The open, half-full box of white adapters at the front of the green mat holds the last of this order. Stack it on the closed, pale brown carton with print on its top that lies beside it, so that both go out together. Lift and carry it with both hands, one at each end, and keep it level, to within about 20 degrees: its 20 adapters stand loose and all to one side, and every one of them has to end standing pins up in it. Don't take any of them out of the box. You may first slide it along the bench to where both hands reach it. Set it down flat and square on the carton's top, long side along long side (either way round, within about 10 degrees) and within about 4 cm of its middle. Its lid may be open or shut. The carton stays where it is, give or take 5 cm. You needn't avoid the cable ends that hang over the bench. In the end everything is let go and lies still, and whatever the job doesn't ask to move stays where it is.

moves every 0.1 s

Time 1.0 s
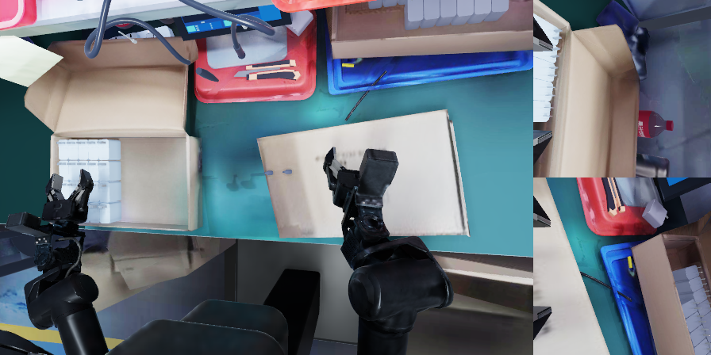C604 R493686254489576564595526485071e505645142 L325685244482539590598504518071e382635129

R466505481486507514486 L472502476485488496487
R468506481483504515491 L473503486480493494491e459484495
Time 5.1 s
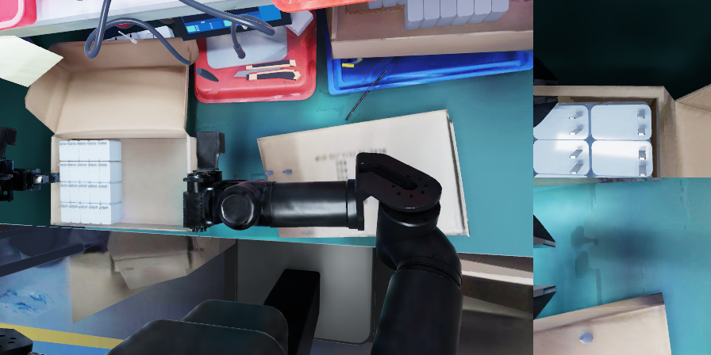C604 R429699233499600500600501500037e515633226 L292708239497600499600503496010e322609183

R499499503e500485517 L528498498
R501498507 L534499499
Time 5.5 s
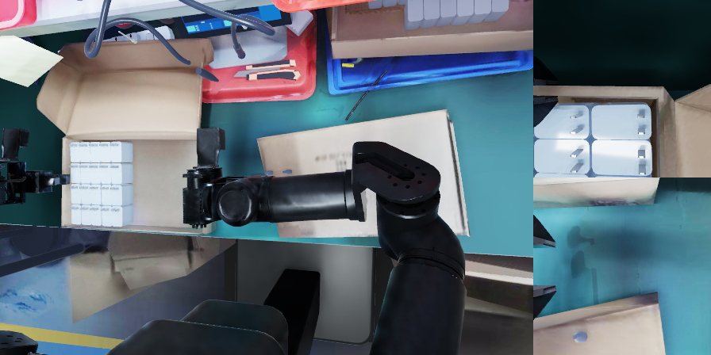C604 R429699235499600499600501500037e514628230 L302707239495600499600505495010e323612179

R499499506e497484515 L541500497501501496491
R501499509 L542501497501500496491
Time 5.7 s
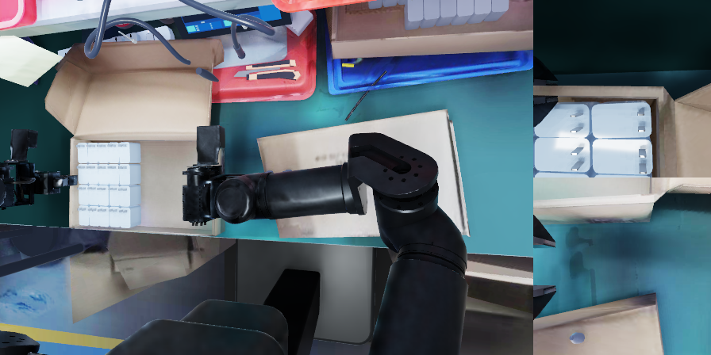C604 R429699237499600500600501500037e514626233 L309707238495600500600505495010e325615177

R500499508 L541501497500500497491e506511493
R500500505 L539501498500501496491e505507495
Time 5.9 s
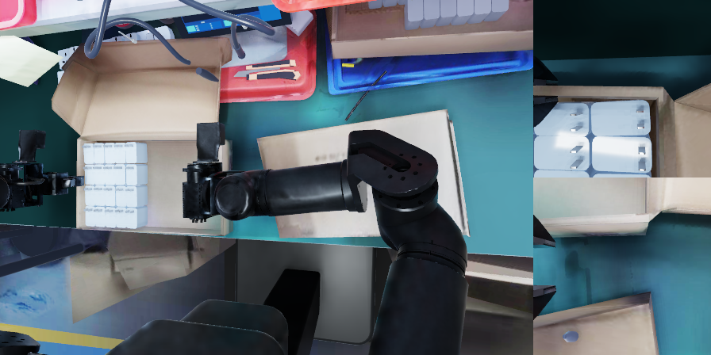C604 R429699238499600500600501500037e514625234 L314707238494600500600506496010e326617175

R499499503e497486511 L538501497500501495491
R499499502e497484513 L531503496500501496491
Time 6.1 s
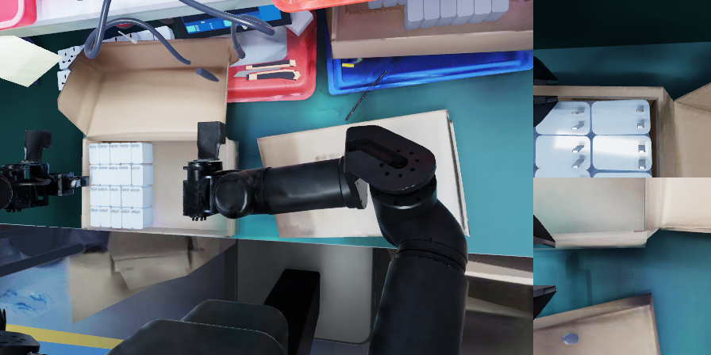C604 R429699238499600499600501500037e513623235 L318707238494600500600506496010e327619175

R501498505 L529505497500501495491e502503497
R500499501 L522504497500501495491e499499499
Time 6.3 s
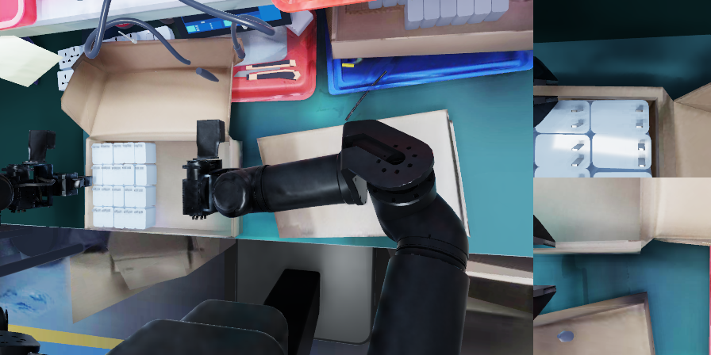C604 R429699239499600500600501500037e513621237 L320707238493600500600507496010e328620174

L518504497499501494491
R500500500 L500500500500500500491
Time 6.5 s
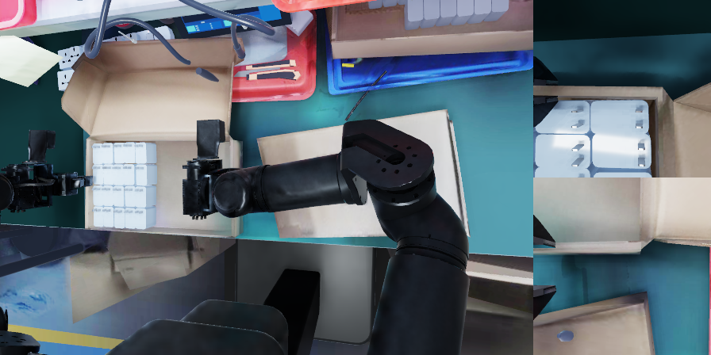C604 R429699239499600500600501500037e513621237 L320707238494600501600506496010e328620174

L500500500
hold
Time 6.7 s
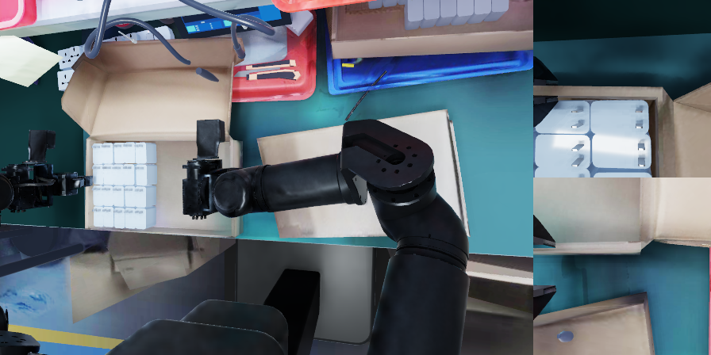C604 R429699239499600500600501500037e513621237 L320707238494600501600506496010e328620174

hold
hold
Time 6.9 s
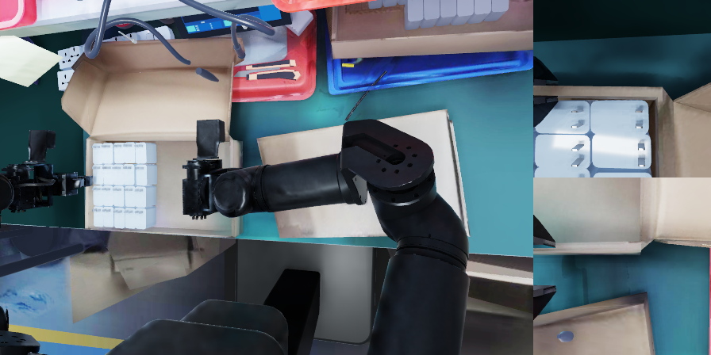C604 R429699239499600500600501500037e513621237 L320707238494600501600507496010e328620174

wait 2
R495501501 L502501500500500499514
R490502502 L502501500500500498505
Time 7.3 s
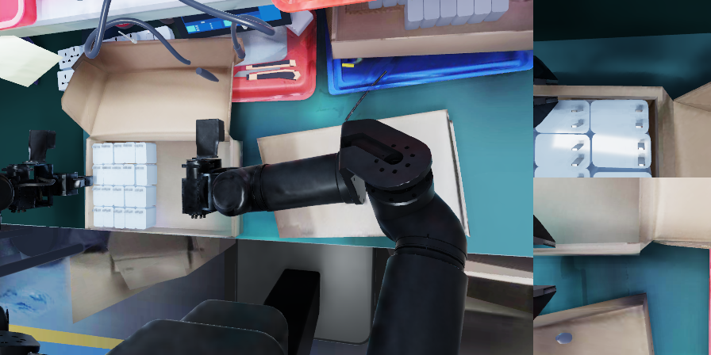C604 R428699239499600500600501500037e512621237 L320707238494600501600506496011e328620174

R486504501 L501501500e492487503
R486507501 L498501499499500498500e489482505
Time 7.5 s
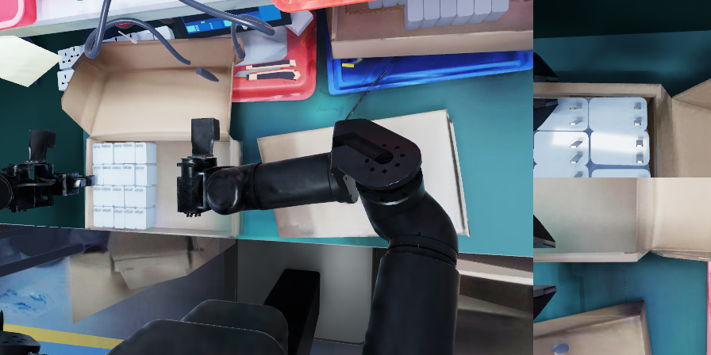C604 R426699240499600500600501500037e510621237 L321707238495600501600505496016e327618175

R490515499e485499503 L498502498499501497500
R495523498e488501501 L498502499499500497500
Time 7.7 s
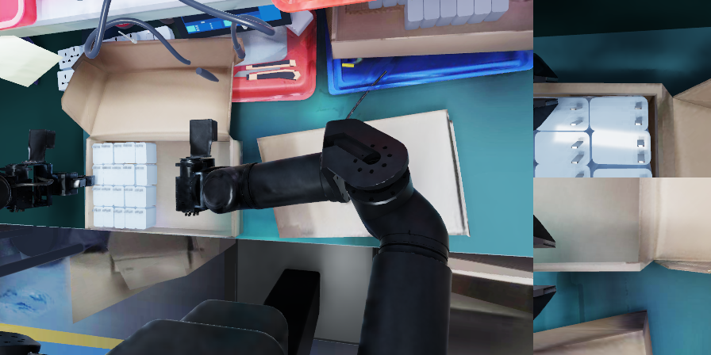C604 R423703240498600500600502500037e506621237 L321707238498600500600502495015e325615176

R500528501500500499491 L499502499
R501532500500500499491 Le492484505
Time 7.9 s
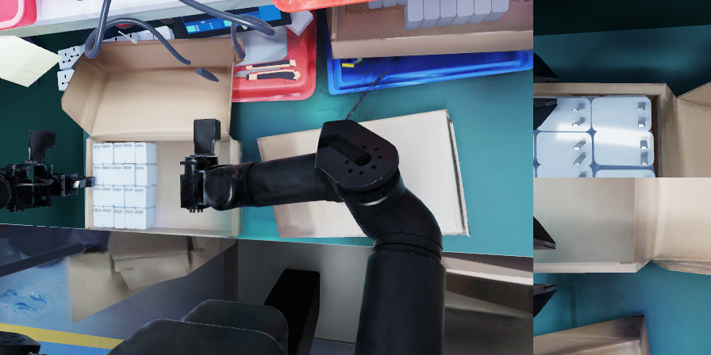C604 R423709241499600500600501500032e504622237 L321708238499600500600501495015e324614176

R501527497500500499484 Le491482506
R500520496499500499488
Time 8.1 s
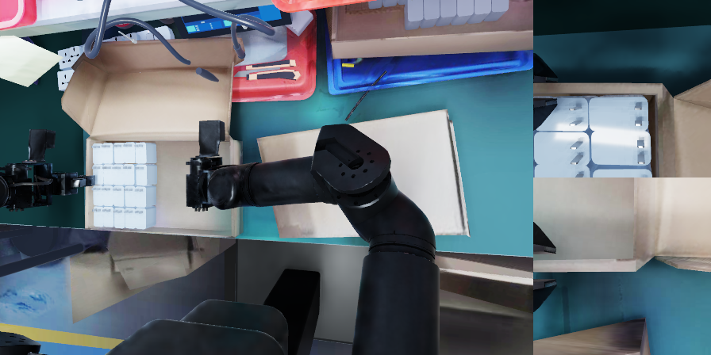C604 R423714240499600500600501500023e503624235 L321708238499600500600501495015e323611177

R499510498499499500475 L499500499500500499485
R500503498500500500480e501507494 L500500500500500499486
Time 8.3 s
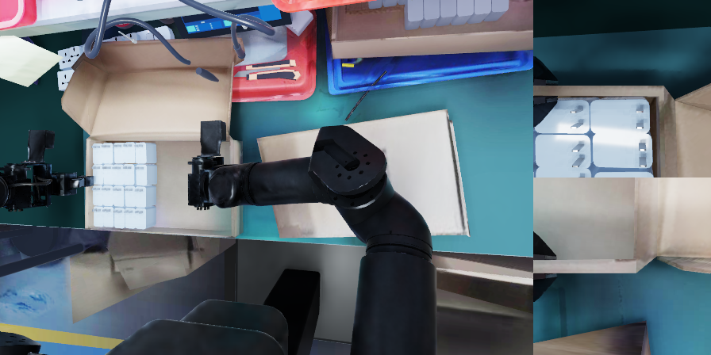C604 R423716240499600500600501500010e502624235 L320708238499600500600501495010e323611177

R500500498500500500491e502506495 L502500500500500499491
R499500498500500500491 L502500500500500499491e496491503
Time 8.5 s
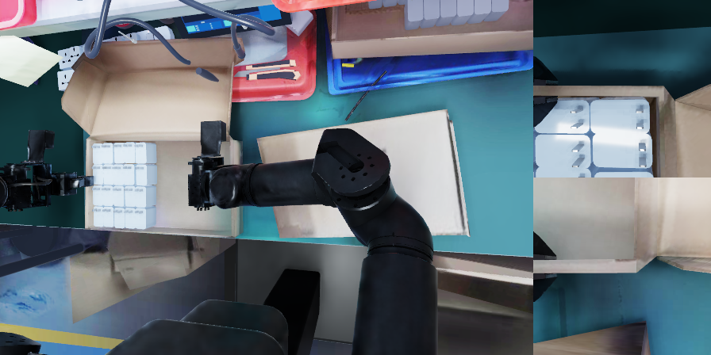C604 R423716240499600500600501500010e503625234 L320708238499600500600501495010e322610177

R499500498500500500491 L502500500500500499491e496492503
R500500498
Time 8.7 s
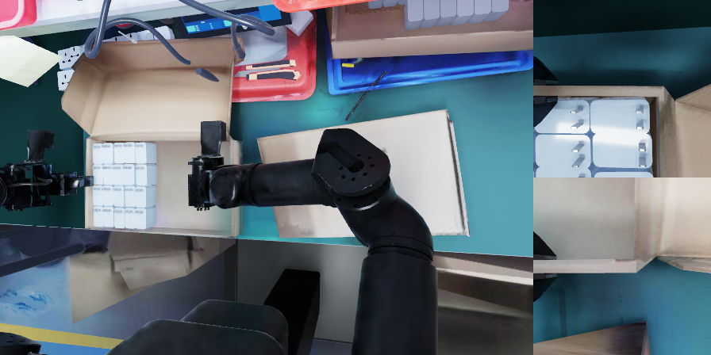C604 R423716240499600500600501500010e503626234 L320708238499600500600501495010e322609178

hold
hold
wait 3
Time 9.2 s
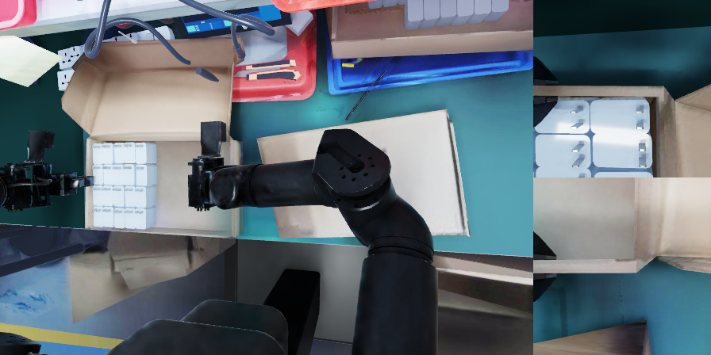C604 R423716240499600500600501500010e503626234 L320708238499600500600501495010e322609178

hold
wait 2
R499495499 L501495499
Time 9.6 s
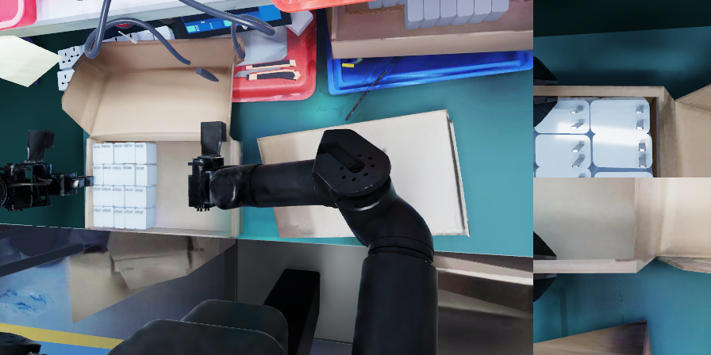C604 R423716240499600500600501500010e503626234 L320708238499600500600501495010e322609178

R499490498 L501489499
R498483498 L500481499
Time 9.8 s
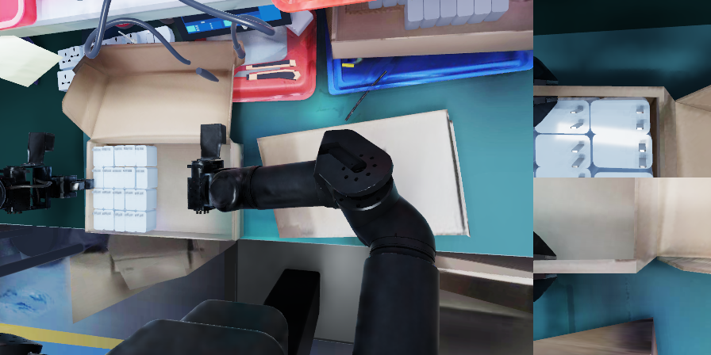C604 R424714238500600499600500500010e504625234 L321706235500600498600500495010e321608177

R497477502 L499475503
R497484504 L499481506e492480501
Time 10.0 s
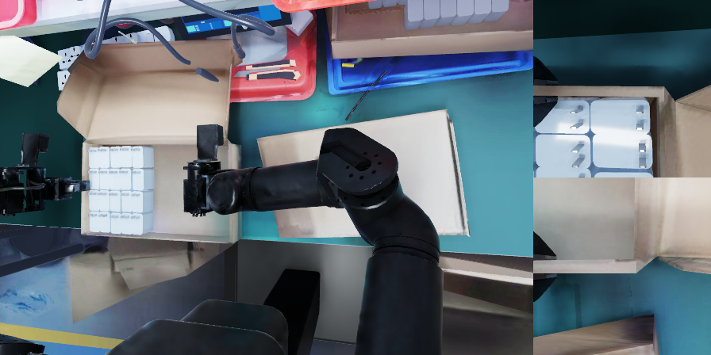C604 R424710238500600499600500500010e505625235 L321703235500600499600500496009e320605176

R498493504 L500490507e494485504
R498497504 L499495505
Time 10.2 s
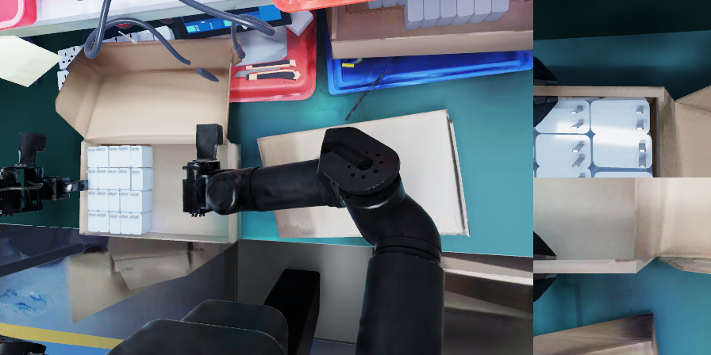C604 R424710238500600499600500500010e505624235 L321702235500600499600500495009e319603176

R498497504 L500496505
R497497504 L500496506
R497497504 L499495506
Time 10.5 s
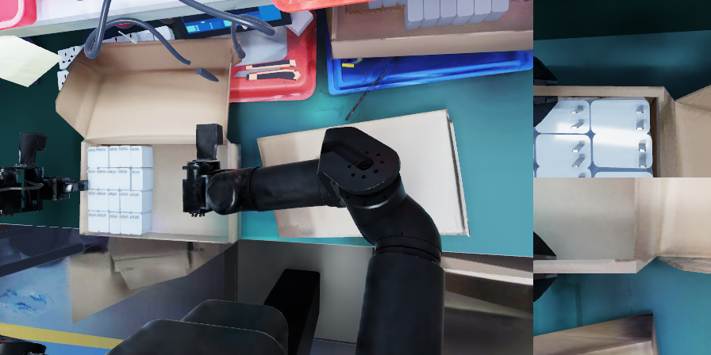C604 R424709238500600499600500500010e505624235 L320702235500600499600500495009e319603176

R498498503 L500496505
R498499502 L500497504
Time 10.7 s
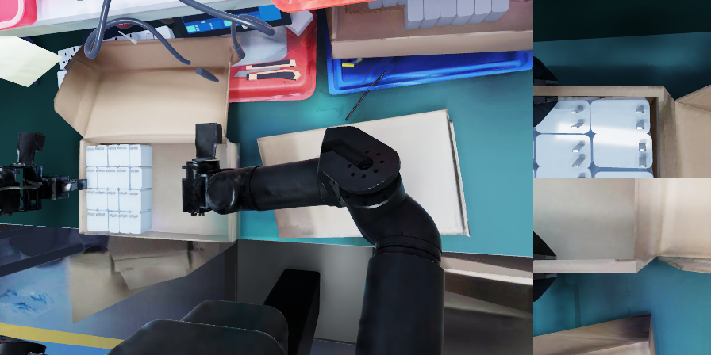C604 R424709239500600500600500500010e505624235 L320701236500600499600500495009e319602177

L501499502
L501499502
L501499502
L501499502
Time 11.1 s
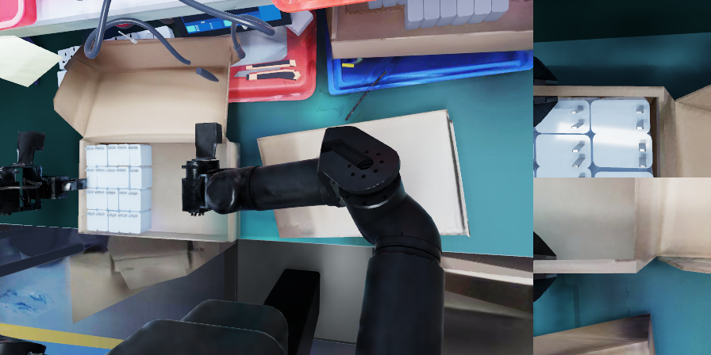C604 R423709239499600500600501500010e505624235 L320701236499600500600500495009e319602177

hold
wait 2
R499494500 L501494501
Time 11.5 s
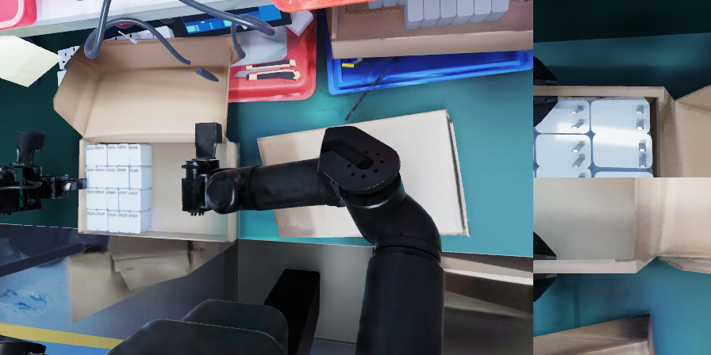C604 R423709239499600500600501500010e505624235 L320701236499600500600501495009e319602177

R499488500 L501488501
R501478500 L502478501
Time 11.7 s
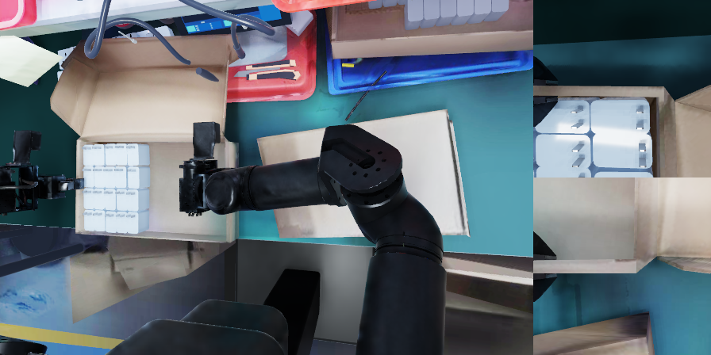C604 R423706239499600500600501500010e506623236 L320698236499600499600501495009e319601176

R502471500 L503471500e494481497
R513465501 L515465500e495483495
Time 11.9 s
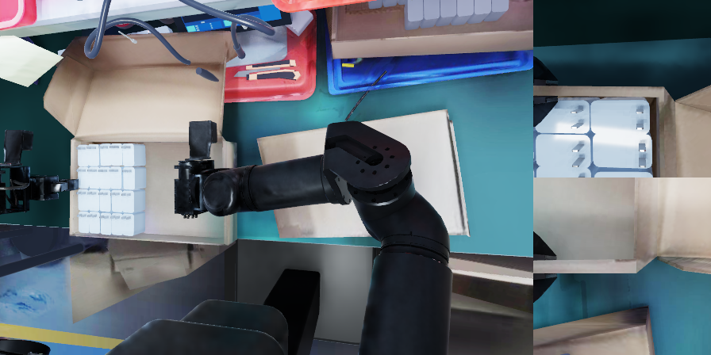C604 R425699239500600500600500500010e509621237 L321691236499600499600501495009e318598175

R524462502500499500491 L525462499501499500491
R541475503e542475507 L543476498
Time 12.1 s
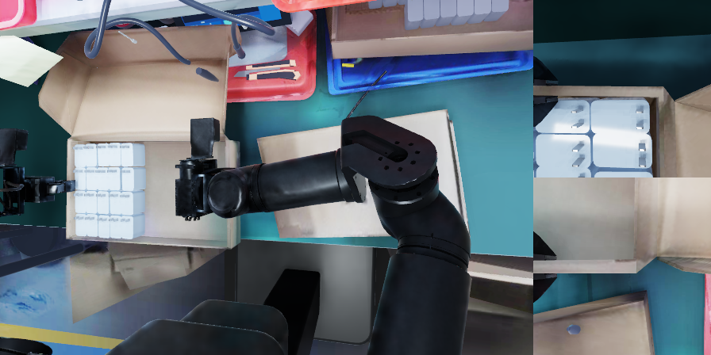C604 R431692239500600500600500501010e516618238 L327684236498600500600502496010e317597174

R553488504500498501491e551473502 L554489498501498499491e497488504
R561495504 L562498495e496483510
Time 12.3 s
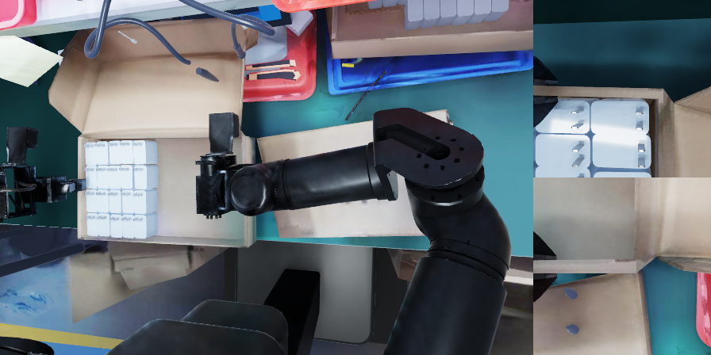C604 R442691241499600500600501502010e526613239 L339682237498600501600502498010e317594175

R560498501500498500491 L561501493498499498491
R559500501500498500491 L560502492
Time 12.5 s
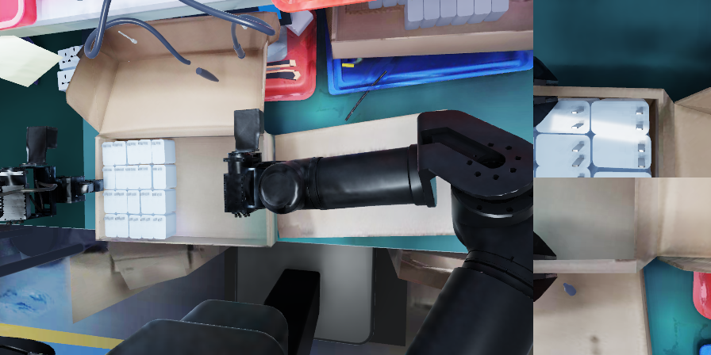C604 R454691242499600500600501503010e537609236 L351682237499600500600501499010e316590180

R559499501500498500491 L560500493499499499491
R559499501500498500491 L560499493
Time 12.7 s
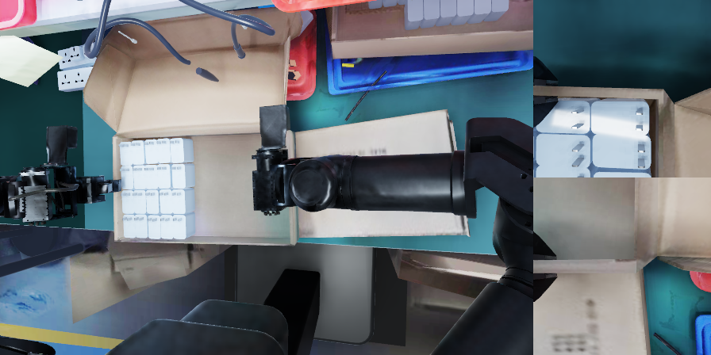C604 R466690244499600501600501504010e546605232 L363682237499600501600501501010e316581190

R558499500499498500491 L560500492499500500491
R558500498499498500491 L560502490
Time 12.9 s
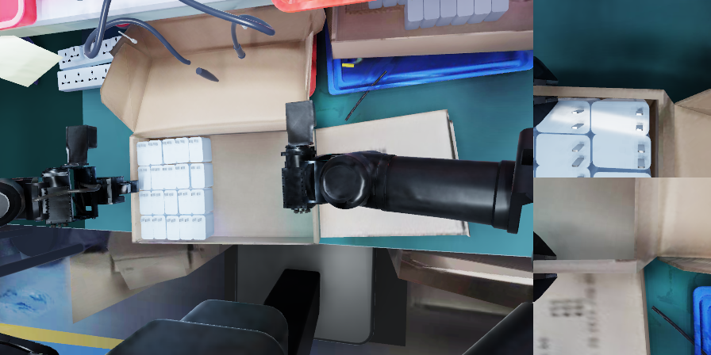C604 R478690245499600500600501506010e554600227 L375682236499600500600501503010e320572204

R559500499499498500491 L561502492499500499491
R559499500 L561501494
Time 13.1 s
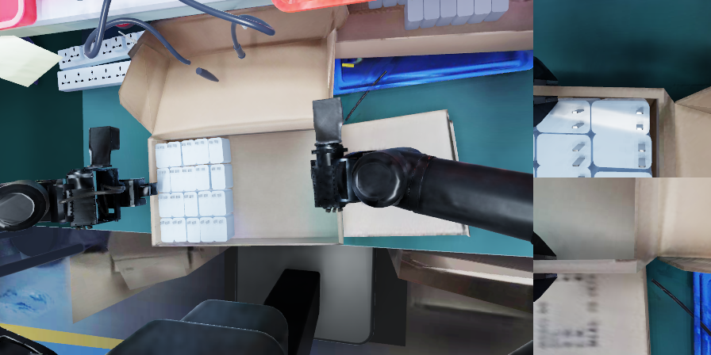C604 R490691245499600500600501508010e561596221 L387682235499600499600501504010e326571216

R559499501500499500491 L561500496501500499491
R559499501 L561500498
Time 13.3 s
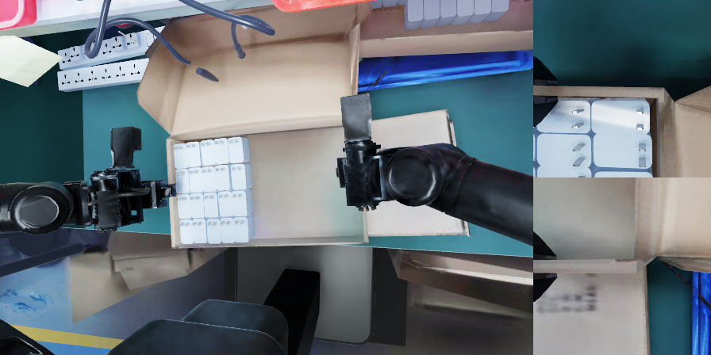C604 R502690246499600501600501509010e567593215 L399682235499600499600501505009e333573226

R559499500499499500491e520490466 L562500498501500499491
R559500500e516492468 L562500498
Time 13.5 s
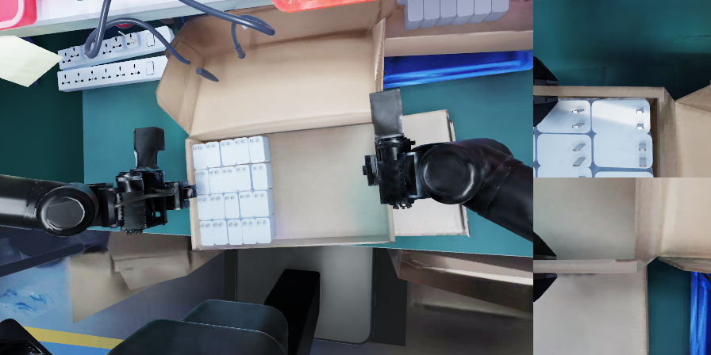C604 R514690248499600501599501511010e571591209 L411682234499600499600502506009e342576235

R559501499499500500491 L562500499501500499491
R558501499 L560501499
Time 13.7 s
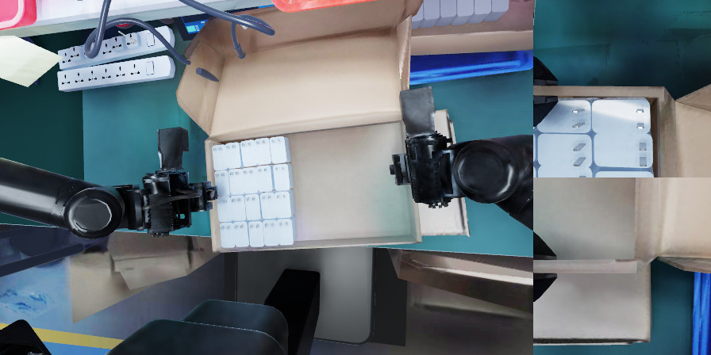C604 R526691248499600500599501512010e573589204 L423682234498600499600502506009e352580242

R557499501500500500491 L559500501501499499491
R549499501 L551501501
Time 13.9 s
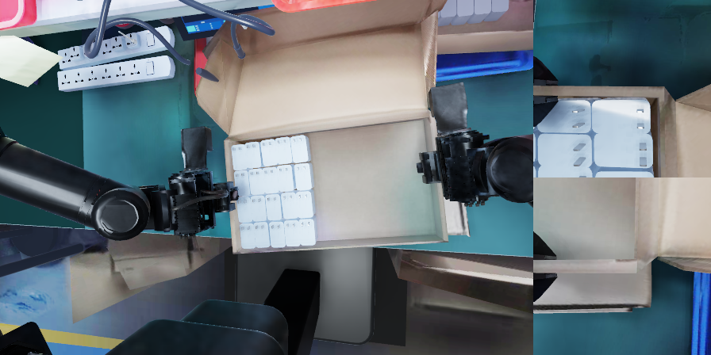C604 R536691249499600500599501513010e575587200 L434682234498600499600502507009e361584247

R542500501 L545502501e530528507
R530503501500500500491 L532505502e518528501
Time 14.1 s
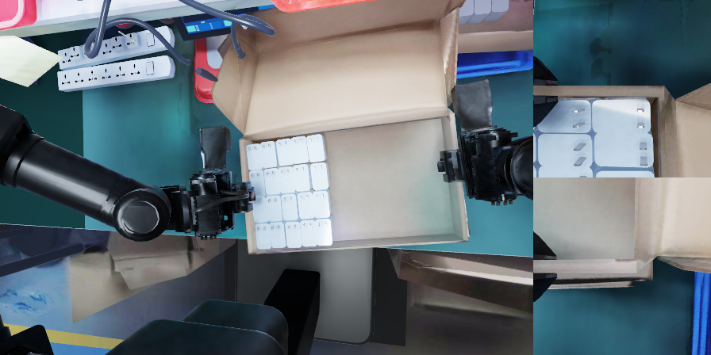C604 R544691249499600500599501513010e576586198 L442683234498600499600502507010e367589248

R521506500 L524508502
R509509499 L511510502
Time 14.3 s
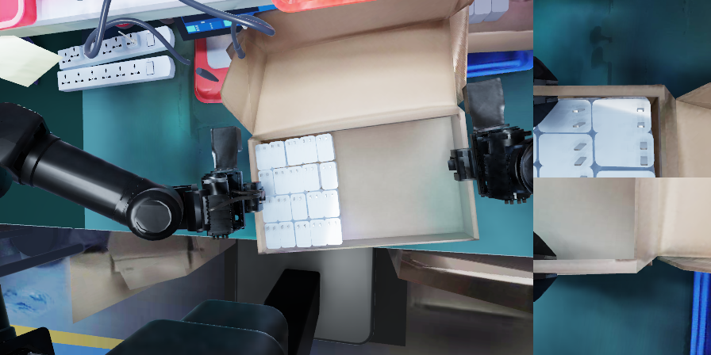C604 R548692250500600501599500513010e576586198 L445685234499600499600501507010e370593248

R503511498 L505511503
R500511498 L501510503e497514496
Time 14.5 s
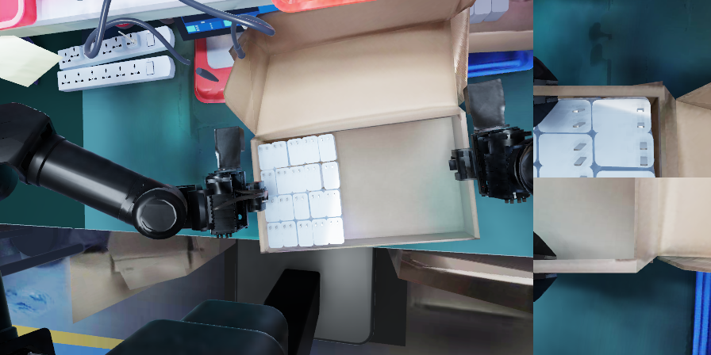C604 R548694250500600501599500513010e575587199 L446687234499600499600501507010e370594248

R499509498 L501508503e495514495
R499506498 L501505502
